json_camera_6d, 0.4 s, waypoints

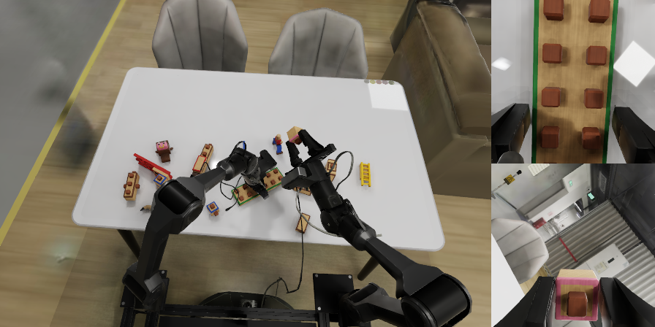R 134 -60 771, -39 -87 31, 58 -49 -65, 30. L 44 75 1044, 23 38 89, 49 75 -45, 63. Camera 960, 0 -51 -86
{"right": {"position": [0.134, -0.060, 0.771], "rotation": [-0.713, 0.077, -0.697, 0.581, -0.493, -0.648], "gripper": 0.030}, "left": {"position": [0.044, 0.075, 1.044], "rotation": [0.838, -0.545, 0.018, 0.494, 0.746, -0.446], "gripper": 0.063}}

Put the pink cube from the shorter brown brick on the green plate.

{"right": {"position": [0.134, -0.060, 0.770], "rotation": [-0.713, 0.075, -0.697, 0.581, -0.494, -0.647], "gripper": 0.000}, "left": {"position": [0.045, 0.061, 1.018], "rotation": [0.841, -0.541, 0.014, 0.489, 0.750, -0.446], "gripper": 0.023}}
